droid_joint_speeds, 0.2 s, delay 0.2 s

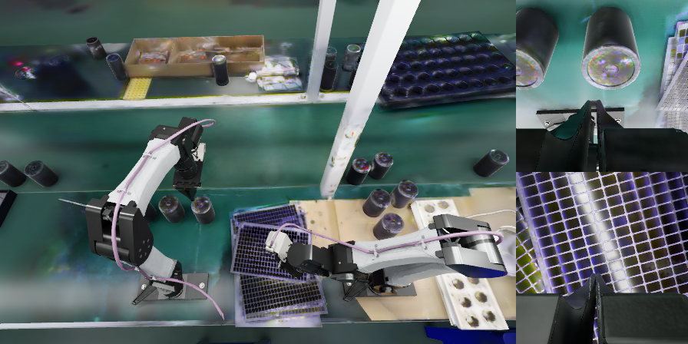R joints 84 72 23 4 13 13, 61 -21 31, 30 66 -69, 91 -41 0, 0. L joints -14 89 79 -76 -1 -10, 239 249 148, 6 1 -100, -7 -100 -2, 5. Camera -154 38 892, 54 1 -84, -1 -100 -2

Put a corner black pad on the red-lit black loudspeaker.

[0.01, 0.02, -0.01, 0.06, 0.02, 0.00, 1.00, 0.40, 0.08, -0.13, 0.22, 0.02, 0.40, 1.00]
